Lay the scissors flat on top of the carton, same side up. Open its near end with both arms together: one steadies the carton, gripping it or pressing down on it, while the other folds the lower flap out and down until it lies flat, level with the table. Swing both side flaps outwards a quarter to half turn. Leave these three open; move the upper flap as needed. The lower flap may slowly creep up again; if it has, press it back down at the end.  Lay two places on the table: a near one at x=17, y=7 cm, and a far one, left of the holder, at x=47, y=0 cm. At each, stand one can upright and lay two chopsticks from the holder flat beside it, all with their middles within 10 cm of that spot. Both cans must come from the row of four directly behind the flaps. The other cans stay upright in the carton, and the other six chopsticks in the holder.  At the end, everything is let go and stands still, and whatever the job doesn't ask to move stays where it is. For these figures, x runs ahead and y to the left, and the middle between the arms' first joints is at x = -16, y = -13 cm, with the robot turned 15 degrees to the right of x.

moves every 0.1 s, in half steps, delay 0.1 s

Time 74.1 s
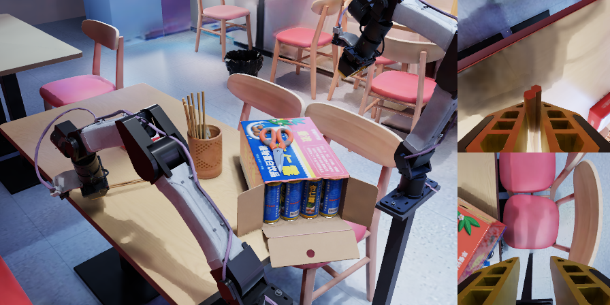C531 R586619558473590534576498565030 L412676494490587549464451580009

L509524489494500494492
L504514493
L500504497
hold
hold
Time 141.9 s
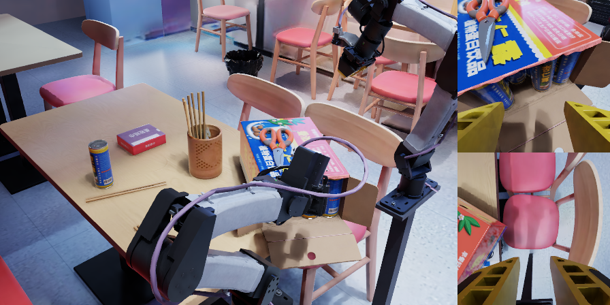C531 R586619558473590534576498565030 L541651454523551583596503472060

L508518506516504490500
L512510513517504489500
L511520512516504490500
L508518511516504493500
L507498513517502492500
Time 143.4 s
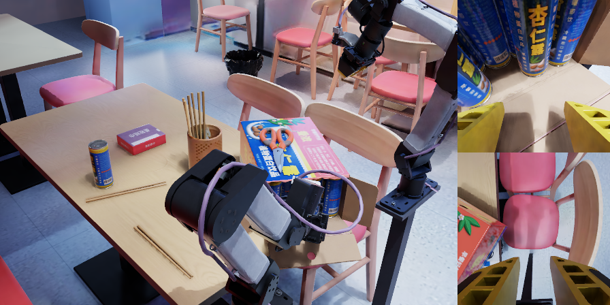C531 R586619558473590534576498565030 L544670457529553580594500466060

L501464516517498495500
L498466516516498496500
L497470514514498497500
L496470513514498497500
L496470513514496497500
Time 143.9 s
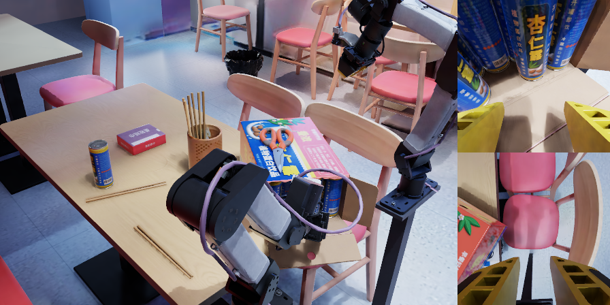C531 R586619558473590534576498565030 L545669457530551581594499465060

L496470513514496497500
L496470513514496497500
L496470513514496497500
L496470513514496497500
L496470513516496499500
L496470513514496497500
L496474513513496499500
L494478511511496500500
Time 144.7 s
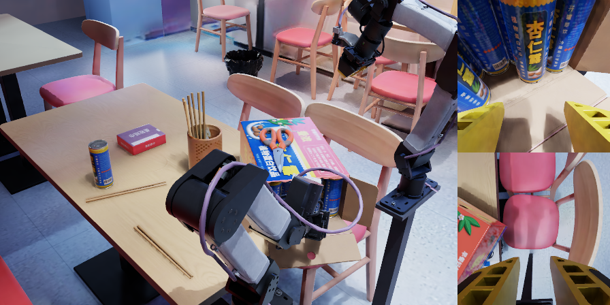C531 R586619558473590534576498565030 L545668458531550581594499465060

L494478511511496500500
L494478511511496500500
L494478511510496499500
L493480510510496499500
L493480510510496499500
L496480510510496499500
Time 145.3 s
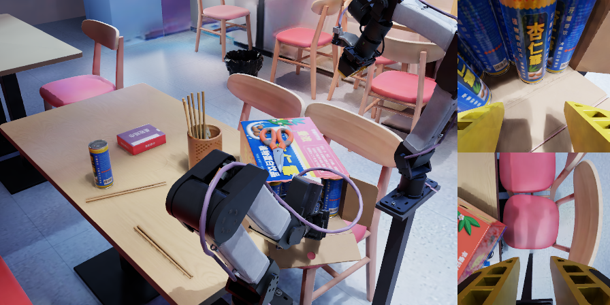C531 R586619558473590534576498565030 L545668458531549581594499465060

L497480508510496499500
L496480510510496499500
L494480508510496499500
L494480508510496499500
L494474511513494499500
L493466513516494499500
L493466513516494499500
L493470513516494499500
L494476511514494500500
L493480510511494500500
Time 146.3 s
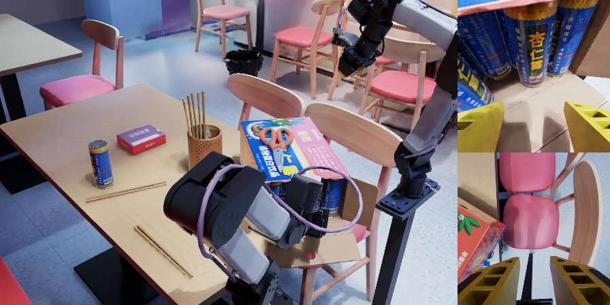C531 R586619558473590534576498565030 L545666459531547583594499466060

L493488507507496502500
L493496504503496503500
L496498501
L496498501
L496496504
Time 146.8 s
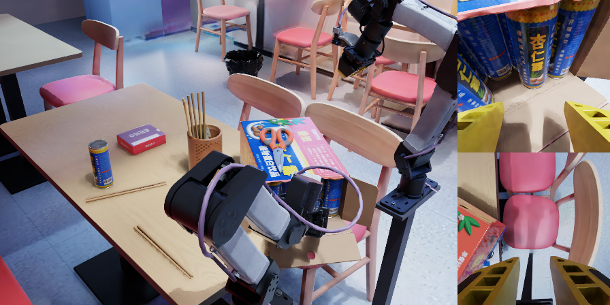C531 R586619558473590534576498565030 L545666459530547583594500466060

L494492506
L494490506
L494488506506496500500
L494488506506496500500
L494488506506496500500
L496488504506498500500
L496488504506498500500
L496488504
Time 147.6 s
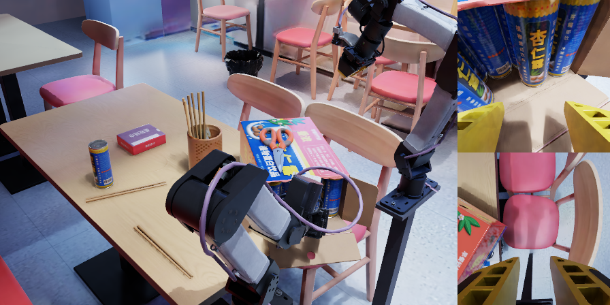C531 R586619558473590534576498565030 L545667459530547583594500466060

L497490503
L497490503
L497492503
L497492503
L497490503
L497492503
L497492503
L497492503
L497492503
L497490503
L497492503
L497494503
L497496503
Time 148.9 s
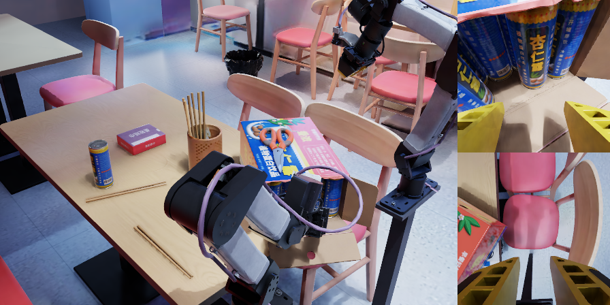C531 R586619558473590534576498565030 L545666459530546583594500466060

L497496503
L497496503
L504496521
L511496543
L519492560
L527478568509500495500
L529468553511502492500
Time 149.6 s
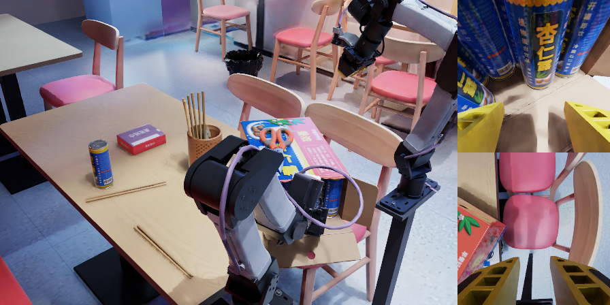C531 R586619558473590534576498565030 L545670463526551582595503468060

L526468544511504492500
L520474539509504492500
L518482539506502494500
L518484536506502494500
L518484530504504496500
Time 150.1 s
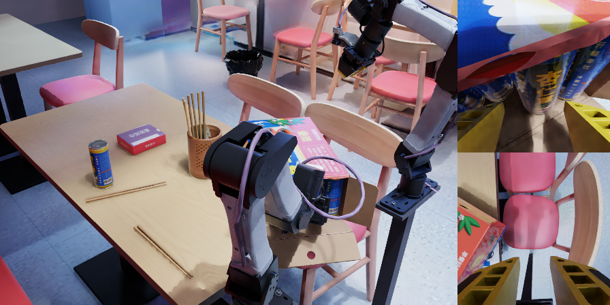C531 R586619558473590534576498565030 L548667471527548583595502468060

L514484529504502496500
L512486527504502496500
L514490526
L512490524
L511488520504502496500
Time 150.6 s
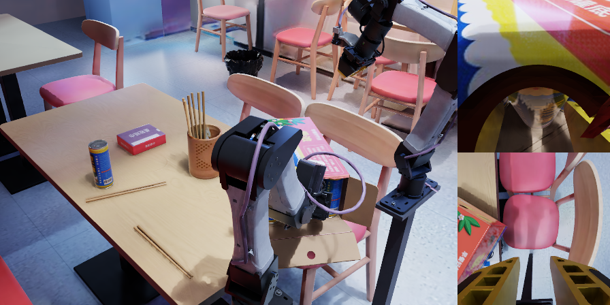C531 R586619558473590534576498565030 L549667475527548583595502468060

L508486517504502496500
L507488513
L507490510
L507490510
L507492510
L507492510
L507490510
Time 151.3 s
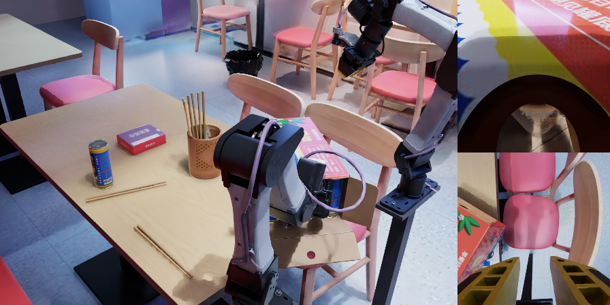C531 R586619558473590534576498565030 L550667476528547584595501468060

L507490510
L507490510
L507490510
L507490510
L507490510
L505490509
L504494504
L504492504
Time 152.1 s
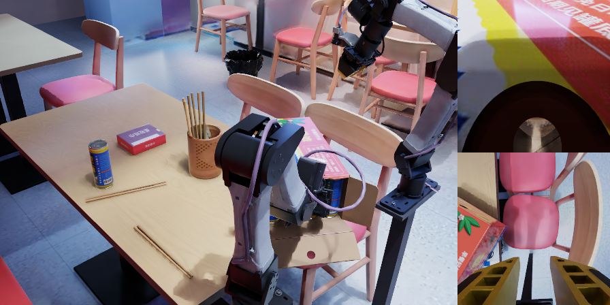C531 R586619558473590534576498565030 L550667477528547584595501468060

L504492504
L503494503
L504494504
L506494503
L504494501
L504492501
L504492501
L504492501
L504494501
L504492501503500497460
L504492501503500497460
L501494504501500499460
L500494503501500499460
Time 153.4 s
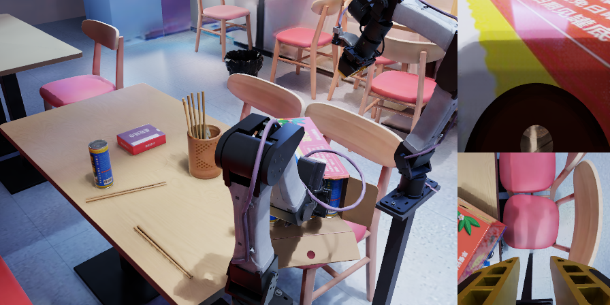C531 R586619558473590534576498565030 L551667476529547583594501466051

L500494503501500499460
L500494503
L499494504
L499494504
L499494504
L499494504
L499494504
L499494504
L500494503
L500494503
L500488500
L500482497
L502482484
L503482475
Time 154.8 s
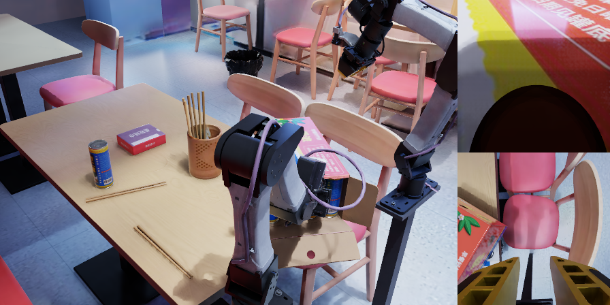C531 R586619558473590534576498565030 L551666476530548583594501466051

L506484466506498497490
L508486456507496496490
L508484445507496496490
L504484435506494494490
R495504477500484503500 L506484417506498494490
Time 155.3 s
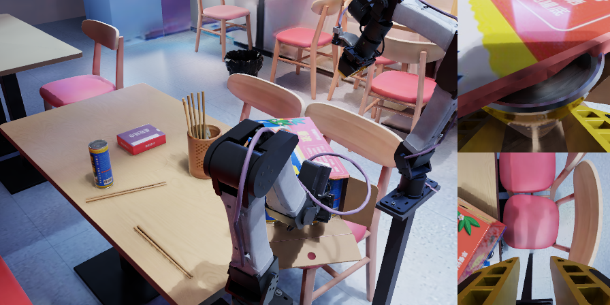C531 R586619558473590534576498565030 L551666469528549582594502466051

R488510453499468504500 L500482414507496493490
R484514435500456506492 L487456435509492495490
R480512430501450507491 L474434453507488496490
R481508443500458506495 L469444471503486500490
R481508452500462506500 L471440487500486503490
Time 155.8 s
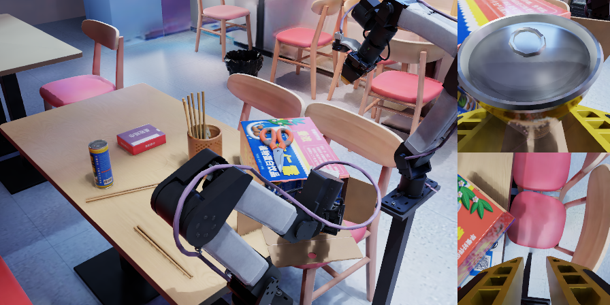C531 R585620550466589529563499578022 L553659454534545583593500462051

R483512453499464504500 L477434497499490504490
R484514446499462504500 L476418501499492504490
R487508457499468504500 L482430501500494500490
R488508456497468506500 L482428501500494500490
R487510452496468504500 L482432498
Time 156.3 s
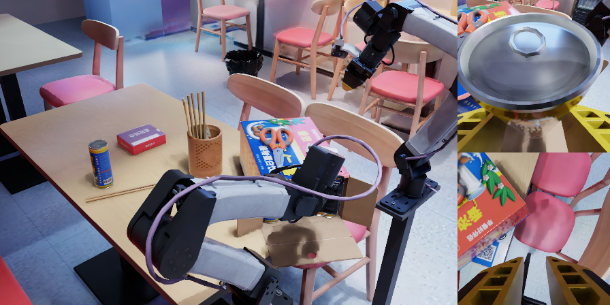C531 R582621543459588522547500588022 L550645454531545584594501465051

R485514445496464504500 L483416500
R488510453497470503500 L489424500
R490510455496470504494 L484422498
R488512450496468504494 L479426498
R487514443496464504500 L472412499503498500490
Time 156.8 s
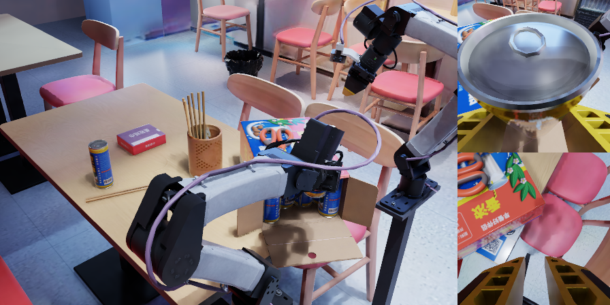C531 R580623537454588515531500595018 L547632454529547583594501467051

R491512453496470504500 L480424500
R491510453496470504500 L463444499504496499490
R491512450496468504500 L441464502503494500490
R488514442496462504500 L419466506503490500490
R492510452496472504500 L446464502504496499490
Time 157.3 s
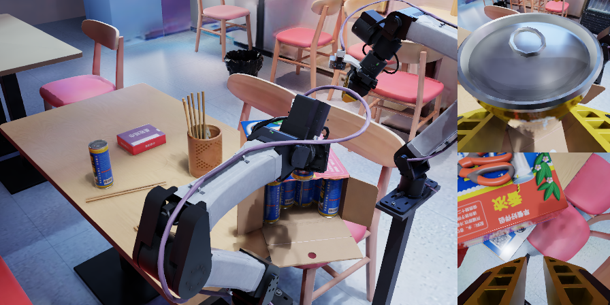C531 R578625529450587506513500599016 L538623456523548584596501473051

R492508452496472504500 L456468501507500499490
R491510450496470504500 L453478503506500497490
R490512443496464504500 L432484507506496497490
R492510455494472503500 L449482505509498497490
R492510455494472503494 L459486503508504500490
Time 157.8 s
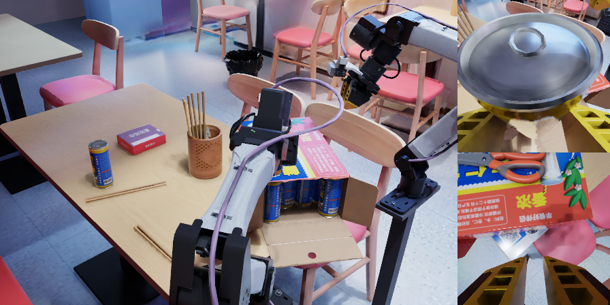C531 R576626521448586497495500600016 L521621458512549586599500486051

R492512452494470503494 L460488505508506500490
R493514443494464503500 L439492509507500499490
R494510453496472504500 L457492508508502500490
R494508453497472503500 L466494508508508500490
R492508452497470503500 L463496508508510500490
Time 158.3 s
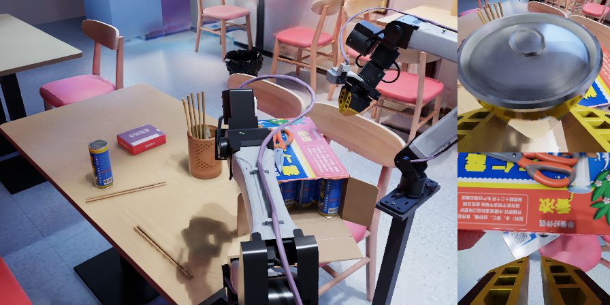C531 R574628514449585488478500597011 L506620458504549587600500496051

R488508445497466503500 L442498509508504500490
R492508457497474503500 L459498509507506502490
R491508456497474503500 L466496511508510503490
R491508453499472501500 L460496511511508503490
R488508445500468500500 L439494509513504504490
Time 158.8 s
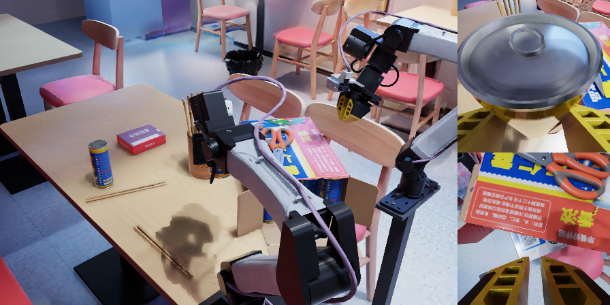C531 R572629506452585480461499592011 L493623458499551586600497502051

R492508460500476500500 L456490509514504506490
R491510462501476499500 L460494511514508506490
R491514459501476496500 L457498511514508506490
R488514447503470494500 L439506509513504504490
R487514443507468493500 L438526507511500506490
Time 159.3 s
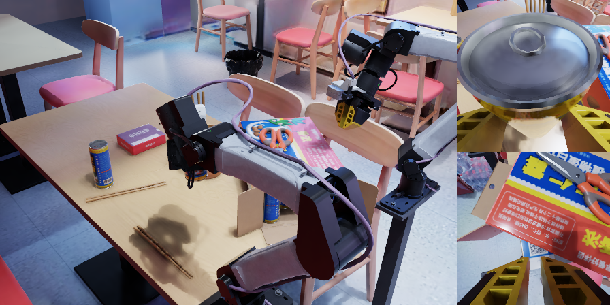C531 R570629496456585472443498582011 L479626458493551586599497510051

R484514443509466492500 L450540509510504507490
R485508453509474495500 L469534511511508509490
R481502449510472496500 L481542512513510507490
R477498439511468497500 L491550514514510509490
R481496454509476497500 L500534514514510509490
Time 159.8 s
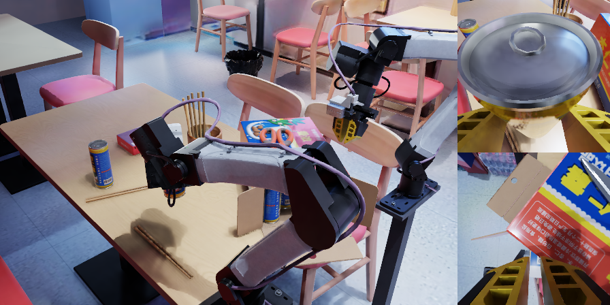C531 R568633484469589466424498565011 L468637457488552585599496516051

R480500453510474496500 L505538514513510507490
R480502447511470495500 L504538516515510510490
R477502427513458493500 L505558514514510509490
R479506420514456492500 L507570513511510506490
R480512427517456492500 L504564513511510509490
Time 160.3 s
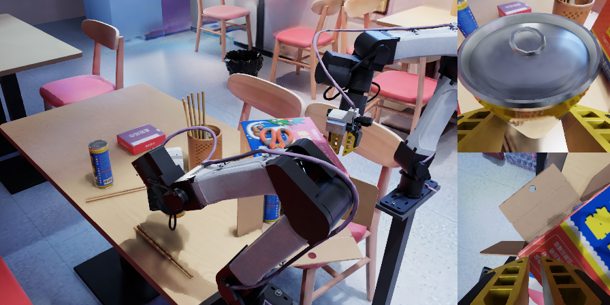C531 R563634470481592466410498544011 L468652457489552585599495515051

R483516433520456492500 L503558514514510512490
R483534447527458491500 L501538516517510514490
R484548457531460489500 L501520516517510514490
R483568477540466489500 L501504518518510513490
R483578491545472492500 L504508513515508510490
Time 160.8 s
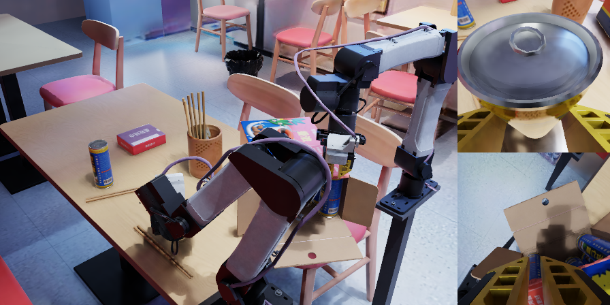C531 R558640456495597476402499517011 L468666457489552585599496515051

R487556504535480496500 L510506510513508507490
R484558507533484499500 L514504503508506503490
R480562505532484502500 L516504502504506499490
R482566504533484499500 L517504500503506497490
R490580504526486498500 L517504500503506497490
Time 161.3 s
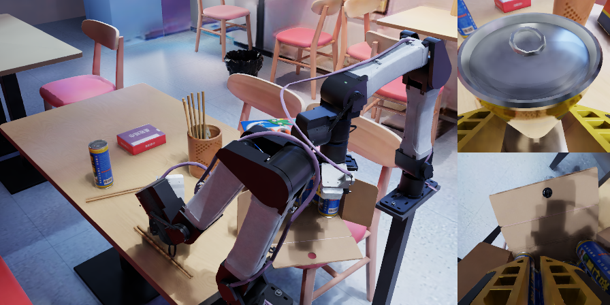C531 R555653454499600496400499505011 L467667458488547587599500514051

R496586510517492497500 L517504500503506497490
R501592513513494499500 L517504500503506497490
R500572508510494499500 L517504500503506497490
R499566504507496499500 L517504500503506497490
R499558501 L517504500503506497490
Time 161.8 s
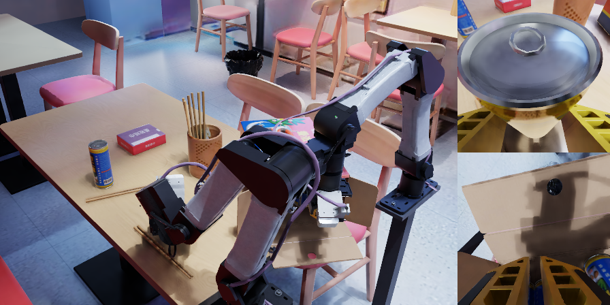C531 R553667455499600505400499501011 L467667458488547587599500513051

R504558501 L514504500503506497490
R507554504504496496500 L511504500
R507546504504496496500 L510504502
R508540503504496496500 L508504500
R510536504504498496500 L508504500
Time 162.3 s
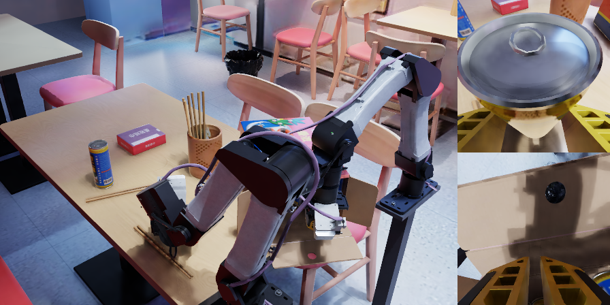C531 R552676455498600504400497501011 L468667458489546588599500512051

R513528507506498494500 L508504500
R513526507506498494500 L508504500
R514528509506498494500 L508504500
R517532509506498492500 L507504499
R518534510506498492500 L507504499
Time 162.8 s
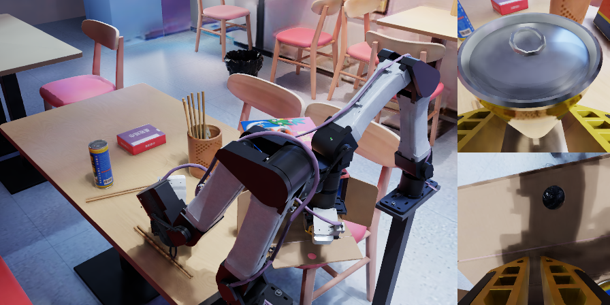C531 R552679454496600504400496501011 L468667458490546588599500512051

R517526509506498492500 L506504500
R517520509506498492500 L506504500
R517516509506498492500 L504504499
R517516509506498492500 L504504499
R517516509506498492500 L504504499
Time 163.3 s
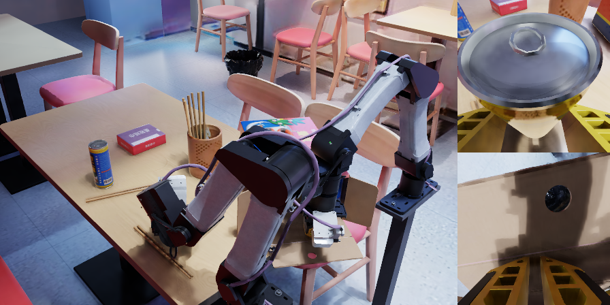C531 R552680454496600504400496501011 L468667458490545589599500511051

R517516509506498492500 L504504499
R517516509506498492500 L504504499
R517516509506498492500 L504504499
R517514509506498492500 L504504499
R517512509506498492500 L504504499
R517512509506498492500 L504504499
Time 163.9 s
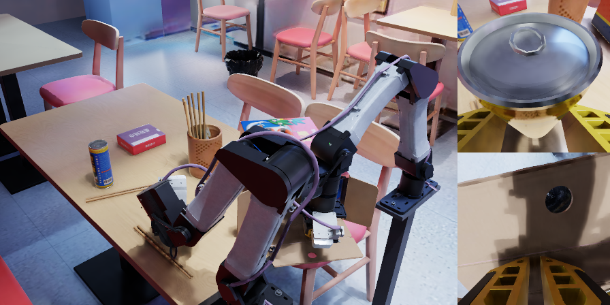C531 R552681454496600504400496500010 L468667458491545589599500511051

R517512509506498492500 L503504500
R517512509506498492500 L501504499
R517512509506498492500 L501504499
R517512509506498492500 L501504499
R517512509506498492500 L501504499
R517512509506498492500 L501504499
R517512509504498493500 L501504499
R517512509506498492500 L501504499
R517512509506498492500 L501504499
R517512509506500492500 L501504499
R517512509504500493500
R517512509506500492500
R515512510506500492500
R517512509504500493500
R517482509504500493500 L501502499499498499527
R517452509506500492500 L501502499499498499527
R515438510504500493500 L501502499499498499524
R506412503 L500488483
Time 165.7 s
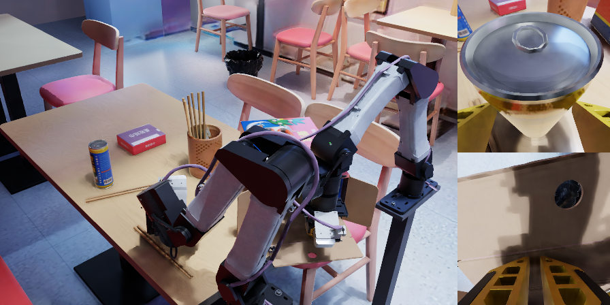C531 R553680455500600507400500500010 L468667458491545589599500511076

R499396499 L502472468
R499394499 L502464465
R500378500 L504444463
R506370503 L508430465
R507360504 L505402473
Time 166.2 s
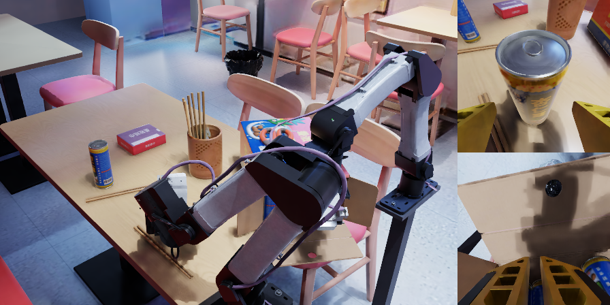C531 R553666455501600507400501500010 L469660453489544589599499512076

R510354507 L506388480
R515390510 L512414486492504494500
R520430515 L513444488492502491500
R522462515 L513470488492500491500
R515472510 L509476489494498494500
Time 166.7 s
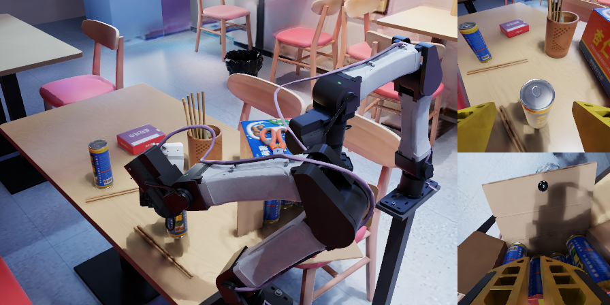C531 R552649454501600507400501500010 L469642451491544589599500510076

R507472504 L503470492
R503472503 L497464494
R503472503497500506500 L496464496500498506500
R501472501497500506500 L494464494500498506500
R501472501496500507500 L494464494501498507500
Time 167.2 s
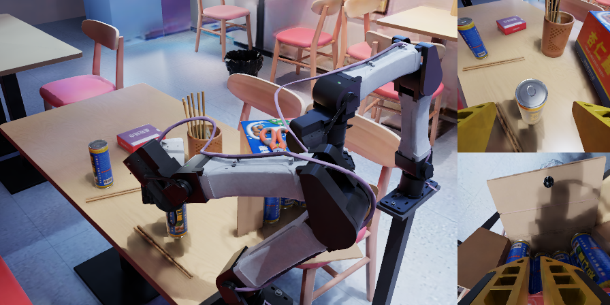C531 R553649455503600508400503500010 L470639450493546588599496511076

R500472500496500507500 L494468494501498507500
R500472500496500507500 L496474496500500508500
R500472500496500507500 L494478497500500508500
R500472500496500507500 L494478497500500508500
R500472500496500507500 L494480497501498507500
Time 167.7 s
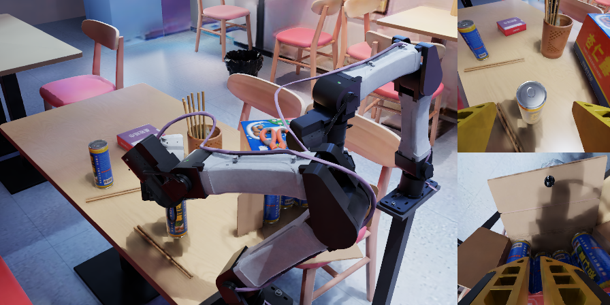C531 R553649455503600509400503500010 L470637450493547588599496510076

R500472500496500507500 L493482498501498507500
R499472499496500507500 L493482498501498507500
R499476499496500507500 L493482498501498507500
R499486499 L493482498501498507500
R500496500 L493482498501498507500
